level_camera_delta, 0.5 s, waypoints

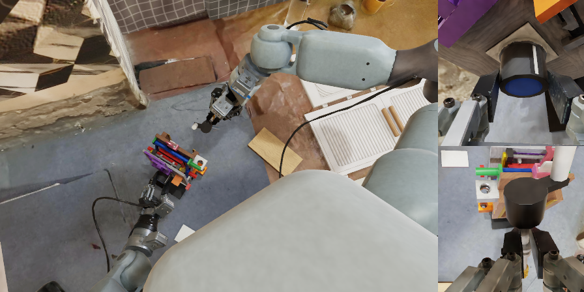R -31 891 332, -50 81 -30, -77 -27 57, 10. L -180 1042 208, 15 38 91, 64 67 -39, 43. Camera 1202, 0 96 29, 100 0 0

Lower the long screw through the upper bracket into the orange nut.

R485468449466518510490 L500500500500500500487
